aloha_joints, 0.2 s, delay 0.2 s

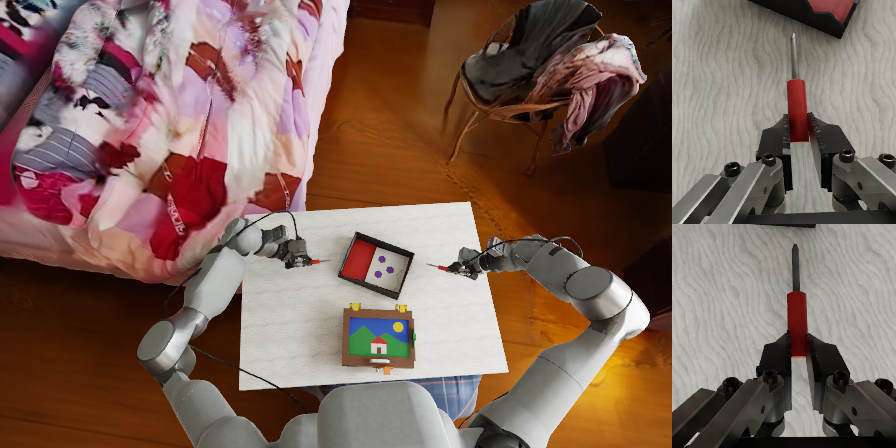R joints -137 -42 45 70 79 18 -40, 508 -335 74, 20 50 -84, 93 -37 0, 12. L joints 5 -54 38 -63 -16 16 65, 564 110 73, 3 -53 -85, -100 -7 0, 12. Camera 49 49 1391, 44 -2 -90, -6 -100 -1
[0.085, -0.943, 0.663, -1.107, -0.281, 0.273, 1.132, 0.12, -2.393, -0.738, 0.783, 1.226, 1.384, 0.320, -0.701, 0.12]

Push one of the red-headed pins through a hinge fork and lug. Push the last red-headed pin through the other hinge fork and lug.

[0.142, -0.834, 0.655, -1.332, -0.300, 0.309, 1.105, 0.00, -2.297, -0.666, 0.749, 1.386, 1.239, 0.343, -0.660, 0.00]
